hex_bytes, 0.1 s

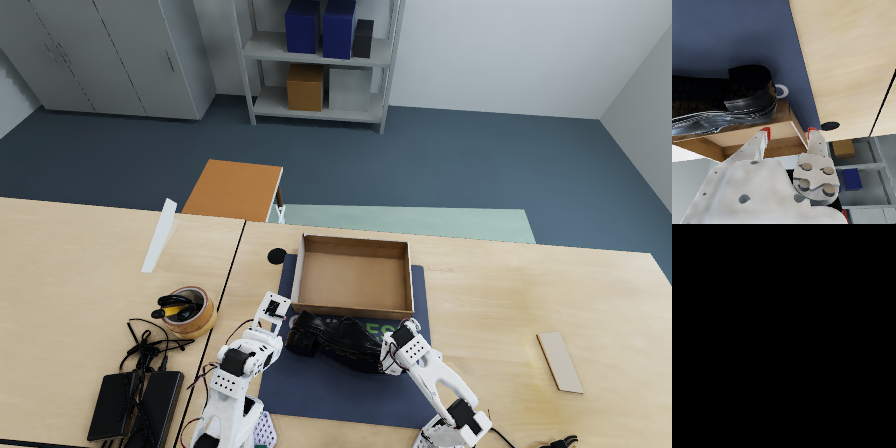R 135 694 205, 5 100 1, -24 2 -97, 40. L -109 637 231, 18 83 52, -93 -3 36, 35. Camera 766, 2 78 63, 100 -3 0

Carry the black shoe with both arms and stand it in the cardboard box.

8067F87DD8507A67A5FFF7FD7EE80481180179CB32
